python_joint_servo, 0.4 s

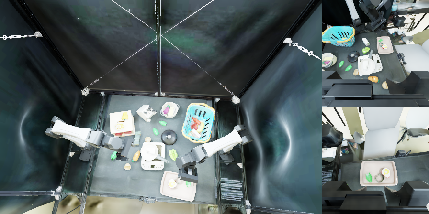R joints -9 83 65 -47 -31 -48, -180 -197 143, -62 14 -77, 19 98 2, 56. L joints 0 72 70 -40 -1 1, -75 134 229, -16 -73 -67, -97 23 -2, 73. Camera -287 -57 1385, 40 2 -92, 3 -100 -1
right.servo_j([-0.164, 1.445, 1.143, -0.818, -0.534, -0.846])
right.gripper.move(0.056)
left.servo_j([0.001, 1.254, 1.214, -0.694, -0.017, 0.018])
left.gripper.move(0.073)

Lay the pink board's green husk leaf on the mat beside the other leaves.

right.servo_j([-0.171, 1.641, 1.119, -0.933, -0.615, -1.354])
right.gripper.move(0.054)
